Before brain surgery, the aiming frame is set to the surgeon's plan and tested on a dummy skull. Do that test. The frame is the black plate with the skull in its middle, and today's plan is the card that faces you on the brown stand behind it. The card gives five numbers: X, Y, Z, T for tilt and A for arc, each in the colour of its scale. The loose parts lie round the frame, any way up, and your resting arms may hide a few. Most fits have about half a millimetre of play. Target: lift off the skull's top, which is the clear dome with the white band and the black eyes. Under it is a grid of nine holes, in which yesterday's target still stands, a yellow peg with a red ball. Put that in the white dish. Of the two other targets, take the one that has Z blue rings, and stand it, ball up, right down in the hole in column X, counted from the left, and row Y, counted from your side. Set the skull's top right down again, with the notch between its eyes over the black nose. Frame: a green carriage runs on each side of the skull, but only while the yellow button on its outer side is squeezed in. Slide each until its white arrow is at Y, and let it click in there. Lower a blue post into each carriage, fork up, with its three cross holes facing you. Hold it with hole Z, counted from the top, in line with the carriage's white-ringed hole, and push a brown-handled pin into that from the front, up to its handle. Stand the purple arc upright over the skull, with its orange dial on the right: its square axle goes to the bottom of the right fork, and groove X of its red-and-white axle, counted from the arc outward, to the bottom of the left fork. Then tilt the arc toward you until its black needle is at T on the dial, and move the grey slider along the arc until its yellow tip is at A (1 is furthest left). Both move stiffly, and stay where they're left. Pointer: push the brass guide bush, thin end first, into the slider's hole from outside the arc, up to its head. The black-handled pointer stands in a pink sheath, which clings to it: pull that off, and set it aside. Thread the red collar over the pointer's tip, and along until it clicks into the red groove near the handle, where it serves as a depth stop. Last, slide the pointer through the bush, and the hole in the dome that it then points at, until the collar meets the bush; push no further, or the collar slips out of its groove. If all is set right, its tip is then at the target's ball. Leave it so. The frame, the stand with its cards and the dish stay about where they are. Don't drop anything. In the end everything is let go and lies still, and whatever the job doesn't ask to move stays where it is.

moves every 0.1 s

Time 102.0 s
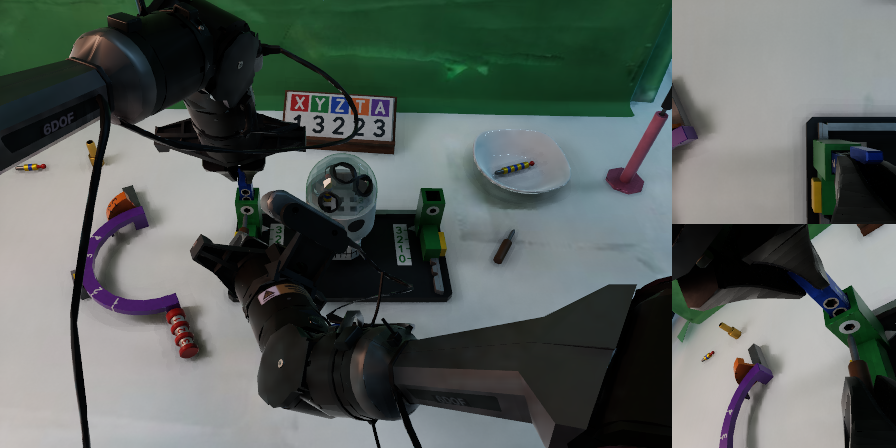C548 R478622349466538586576565501010 L478611366500592540600500501008

L499507501
L499507501499500501493
L499506501
L499504500
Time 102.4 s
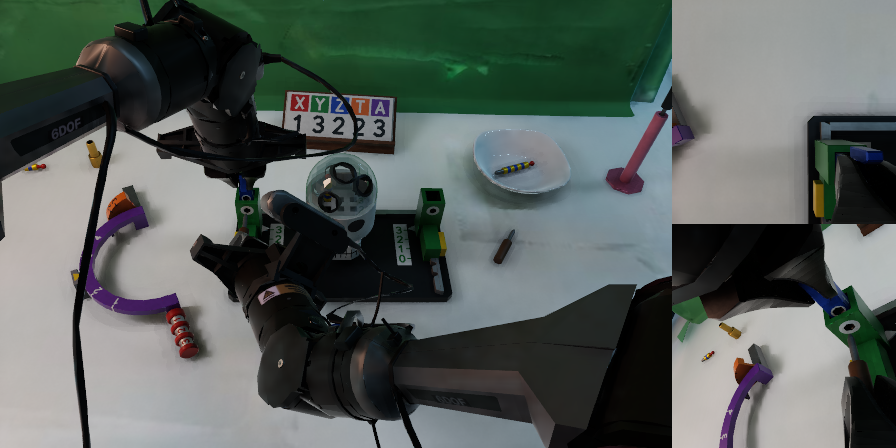C548 R478622349466538586576565501010 L478613366500592539600500501008

hold
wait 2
R500501501
R500502503
R500501505
